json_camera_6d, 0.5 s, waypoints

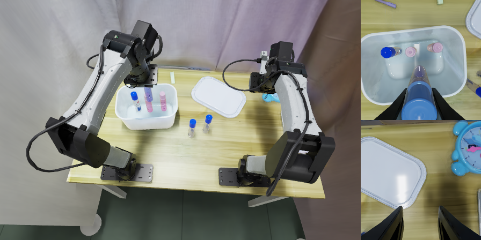R 296 -130 795, 3 -1 100, 100 9 -3, 41. L -120 -127 717, 2 18 98, 100 4 -3, 25. Camera 833, 2 -47 -88
{"right": {"position": [0.296, -0.130, 0.795], "rotation": [0.089, -0.996, -0.015, 0.996, 0.089, -0.027], "gripper": 0.041}, "left": {"position": [-0.120, -0.127, 0.717], "rotation": [0.040, -0.983, 0.177, 0.999, 0.036, -0.026], "gripper": 0.025}}

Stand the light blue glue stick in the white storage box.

{"right": {"position": [0.296, -0.130, 0.795], "rotation": [0.088, -0.996, -0.014, 0.996, 0.089, -0.027], "gripper": 0.041}, "left": {"position": [-0.136, -0.060, 0.818], "rotation": [-0.042, -0.988, 0.151, 0.999, -0.038, 0.031], "gripper": 0.015}}
